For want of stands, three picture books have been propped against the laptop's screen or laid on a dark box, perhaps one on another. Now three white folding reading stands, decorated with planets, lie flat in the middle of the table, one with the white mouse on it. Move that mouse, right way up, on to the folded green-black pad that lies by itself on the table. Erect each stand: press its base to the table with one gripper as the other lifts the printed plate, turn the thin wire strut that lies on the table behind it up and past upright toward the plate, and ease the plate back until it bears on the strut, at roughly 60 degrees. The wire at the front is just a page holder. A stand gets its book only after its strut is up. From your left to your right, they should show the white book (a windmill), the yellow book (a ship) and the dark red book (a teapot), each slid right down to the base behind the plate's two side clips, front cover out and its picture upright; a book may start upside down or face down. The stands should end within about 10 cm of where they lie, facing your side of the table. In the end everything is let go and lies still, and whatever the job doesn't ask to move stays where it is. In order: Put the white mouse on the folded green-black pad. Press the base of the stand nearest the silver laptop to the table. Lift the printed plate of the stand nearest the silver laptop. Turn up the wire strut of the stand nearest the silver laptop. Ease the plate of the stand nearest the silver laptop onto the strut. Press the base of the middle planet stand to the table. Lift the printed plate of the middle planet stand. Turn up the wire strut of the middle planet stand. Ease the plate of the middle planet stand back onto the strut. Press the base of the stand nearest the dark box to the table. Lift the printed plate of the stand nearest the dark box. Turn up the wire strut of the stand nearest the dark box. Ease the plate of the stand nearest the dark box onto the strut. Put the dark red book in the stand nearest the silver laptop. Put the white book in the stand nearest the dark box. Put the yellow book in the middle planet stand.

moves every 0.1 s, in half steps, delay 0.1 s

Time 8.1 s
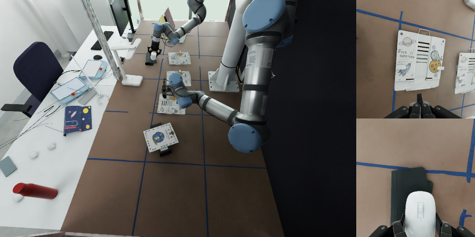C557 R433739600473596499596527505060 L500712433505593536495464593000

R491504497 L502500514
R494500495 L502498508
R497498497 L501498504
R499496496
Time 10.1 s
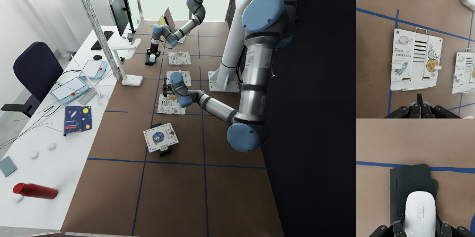C557 R431744599473596498596527503059 L501712436505593537494463593000

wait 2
R503502501500500500529 L505504522
R503500501500500500529 L509506541502500499500
R503500501500500500529 L519510586506500498500
R503500501500500500529 L528512623510498499500
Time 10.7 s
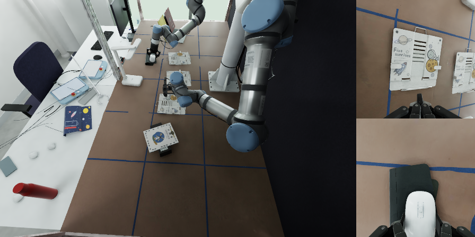C557 R431744598473596498596527503061 L501712437505593537494463593000

R505486503500500500526 L536516663512498498500
R509474503500500500510 L543520690515496500500
R514442504 L547524710516496499500
R518412505 L550524721518496498500
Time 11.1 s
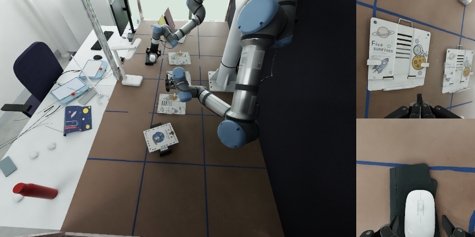C557 R431743598473596498596527503088 L505714455505591541493459591000

R560408498504500478500 L552524727518496498500
R606412490505498455500 L553524729518496498500
R657440478506496427500 L553524731518496498500
R696462470506494406500 L555524730518496498500
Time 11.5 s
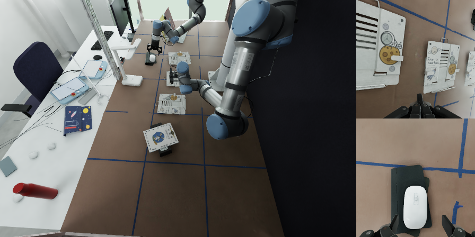C557 R438734597481598499598519504088 L511717481505588548491453588000

R714478462508492397500 L555524730518496498500
R721486456506492391500 L556524732518496498500
R699500459505494402500 L554524732516496499500
R673514458504494411500 L554522732516496499500
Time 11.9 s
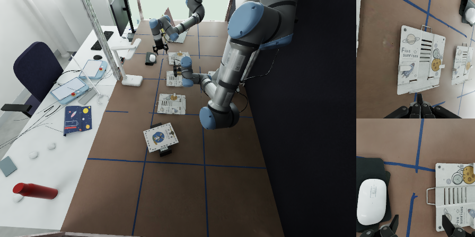C557 R463731594522598503597478507088 L517721509504584554490446584000

R616528470503498436500 L554522732516496499500
R566540477501498458500 L555522730518496498500
R531534486501500477500 L555522730518496497500
R512524490501500489500 L555522730518496497500
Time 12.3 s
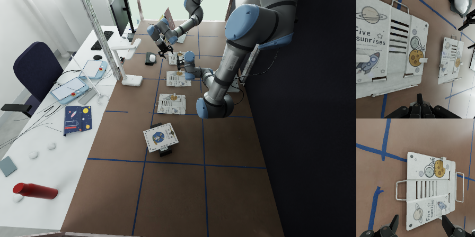C557 R479734590549587505586450508088 L523724536504580560488441580000

R505514494 L554522726518496497500
R501506496 L552520720516496499500
L546528693515496500500
L540534668513496500500
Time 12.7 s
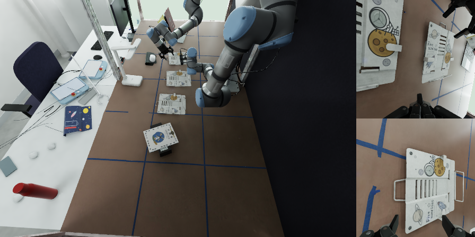C557 R480737590552585506585447508088 L529727563503575566486435575000

L528542623508498500500
L519548586506498498500
L512536553
L507524529
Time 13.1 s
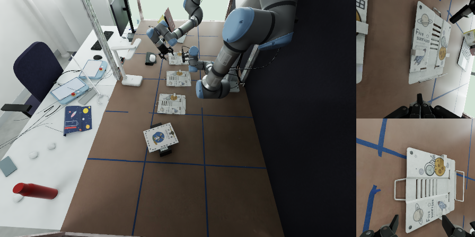C557 R480737590552585506585447508088 L532732579503573569485432572000

L505514515
L503506510
L504502505
L503500503
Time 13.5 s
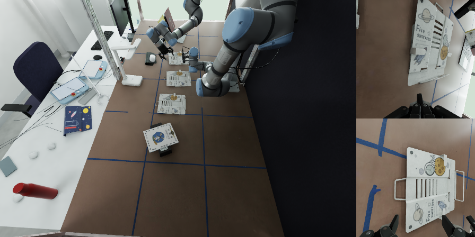C557 R480737589552585506585447508088 L533734582503572569484432572000

hold
hold
hold
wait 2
R496512499499502498460 L498512501501502502500
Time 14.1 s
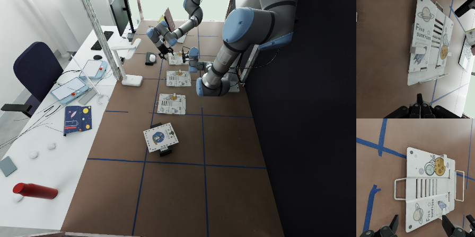C557 R480736589552585506585448508088 L533734582503572569484432572000

R489524497499504498460 L499528503
R489534497499504498460 L497542505
R488538495 L499554509503502501500
R492530496498502501464 L500550513
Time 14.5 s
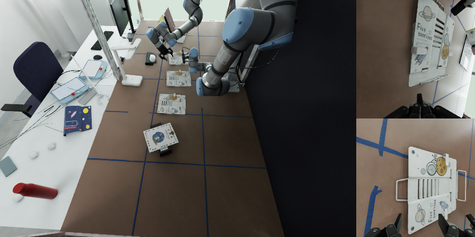C557 R479739589553585505584447507069 L533737582503572569485432572000

R496520495498500501479 L500546513
R499512496500500500493 L501532510
R499506496500500500493 L500522508
R499504498 L499512504
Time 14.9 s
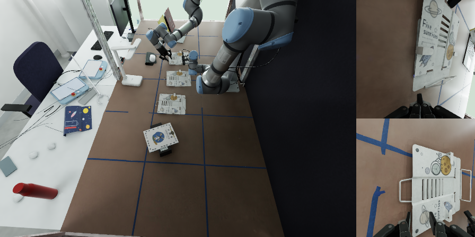C557 R478742589553585504585447507041 L533742584503571570486431571000

L501506502
L501504502
hold
hold
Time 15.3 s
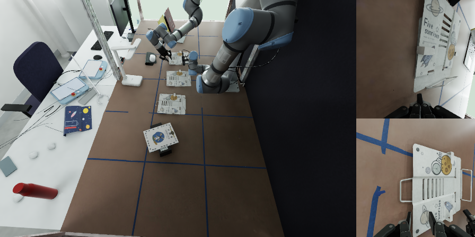C557 R478742589553585504585447507040 L533743584503571570486431571000

L500504500
L500504500
L500504500
L500506500
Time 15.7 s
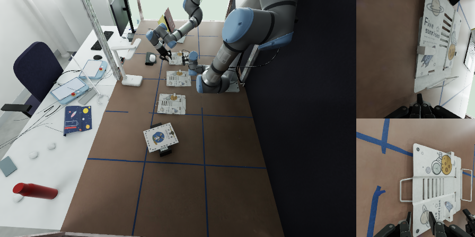C557 R478742589553585504585447507040 L533744584503571570486431571000

L500506500
L500506500
L500506500
L500506500
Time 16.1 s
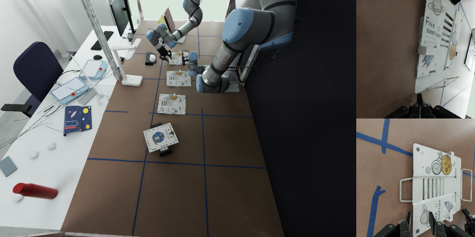C557 R478742589553585504585447507040 L533744584503571570486431571000

L500506500
L500506500
L499506498
L499508498
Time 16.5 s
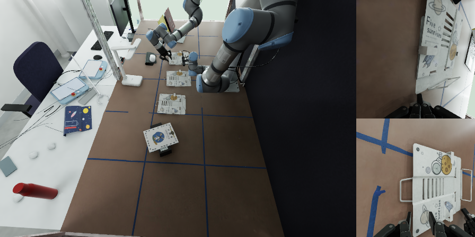C557 R478742589553585504585447507040 L533745585503571570486431571000

L499510498
L500500500
hold
L499498498
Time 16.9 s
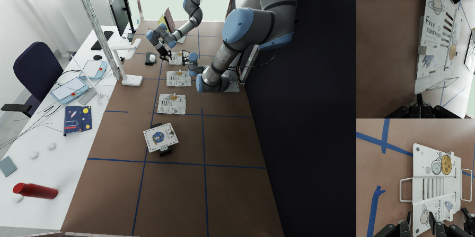C557 R478742589553585504585447507040 L533745585503571571486430570000

L501496497
L501496497
R500502500 L501496497
R500504500
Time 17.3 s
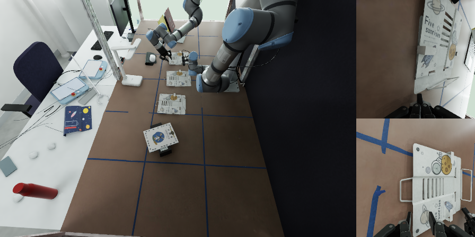C557 R478742589553585504585447507040 L533745585503571570486431571000

hold
R500506500
R500506500
R502506499
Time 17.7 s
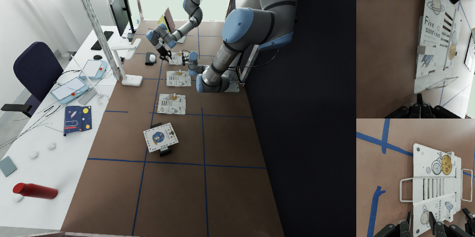C557 R478742589553585504585447507040 L533744585503571570486431571000

R502506499
R502508499
R502506499
R502508499
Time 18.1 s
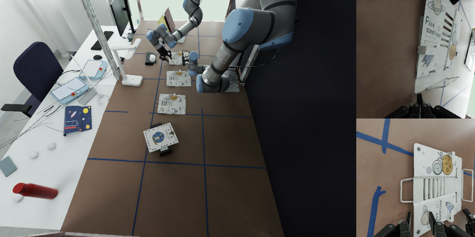C557 R478743589553585504585447507040 L533744585503571570486431571000

R502508499
R502506499
R500508500
R500508500
